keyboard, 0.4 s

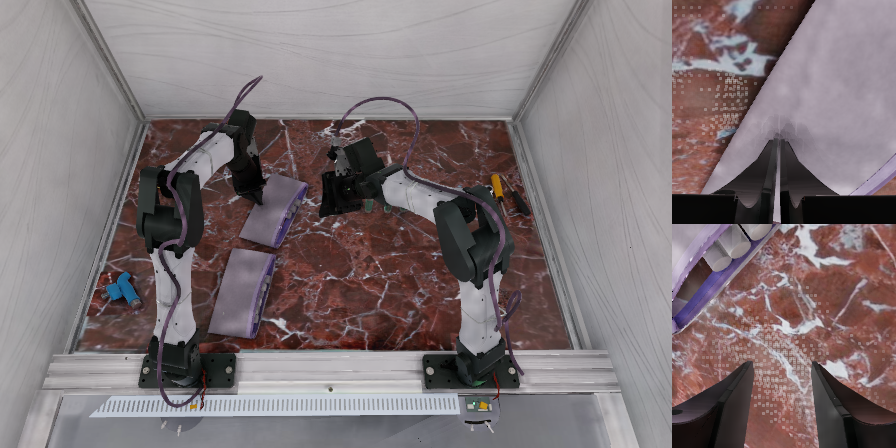R -9 880 553, -60 74 31, 78 44 45, 36. L -193 906 605, 15 97 17, 97 -18 18, 0. Camera 941, 1 86 50, 100 -1 0

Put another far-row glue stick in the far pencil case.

R> d37 r22 w2 k12 e12 l1 x1
